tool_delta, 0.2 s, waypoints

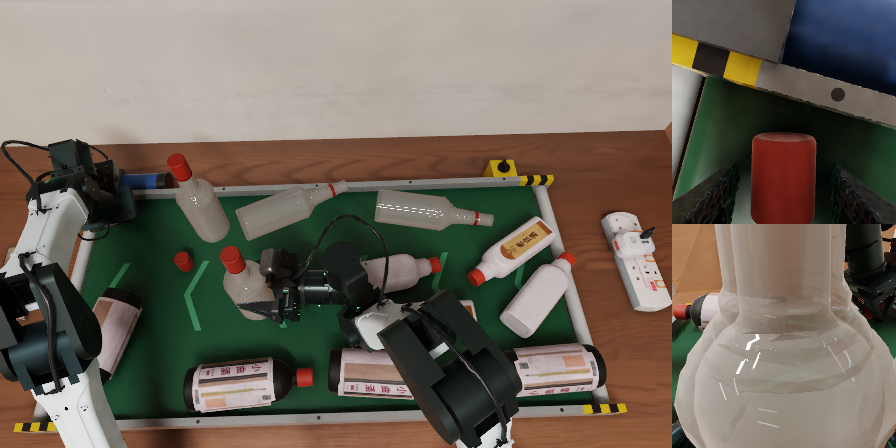R -168 709 266, -100 8 4, 4 -2 100, 65. L -463 792 460, -12 91 39, 96 0 29, 50. Camera 843, -2 88 48, 100 2 0

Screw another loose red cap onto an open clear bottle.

R497499500500499501459 L504500493499501500501
